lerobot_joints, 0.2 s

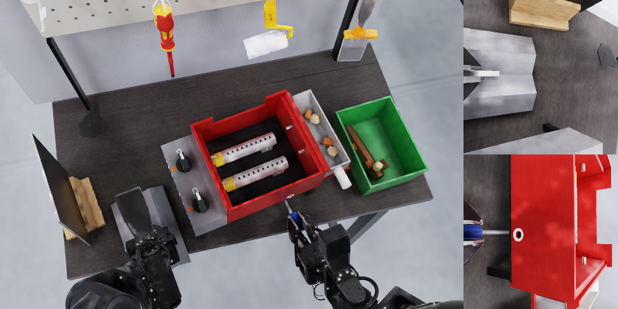R joints 21 -21 31 -88 -18 -6 -21, 344 -142 33, 88 13 -45, 15 -99 0, 17. L joints -17 37 -63 -97 80 12 61, 391 145 48, 56 9 -83, 14 -99 -1, 6. Camera 142 44 953, 38 -10 -92, -25 -97 0
{"right_j1.pos": 20.9, "right_j2.pos": -21.4, "right_j3.pos": 31.1, "right_j4.pos": -88.2, "right_j5.pos": -18.3, "right_j6.pos": -6.2, "right_j7.pos": -20.8, "right_grip.pos": 16, "left_j1.pos": -16.5, "left_j2.pos": 36.8, "left_j3.pos": -63.3, "left_j4.pos": -97.5, "left_j5.pos": 79.7, "left_j6.pos": 11.7, "left_j7.pos": 61.1, "left_grip.pos": 6}

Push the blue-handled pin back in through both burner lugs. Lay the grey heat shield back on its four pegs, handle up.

{"right_j1.pos": 26.5, "right_j2.pos": -23.7, "right_j3.pos": 31.2, "right_j4.pos": -91.8, "right_j5.pos": -17.5, "right_j6.pos": -8.4, "right_j7.pos": -22.3, "right_grip.pos": 0, "left_j1.pos": -17.4, "left_j2.pos": 40.0, "left_j3.pos": -61.6, "left_j4.pos": -104.6, "left_j5.pos": 82.7, "left_j6.pos": 13.7, "left_j7.pos": 65.3, "left_grip.pos": 0}
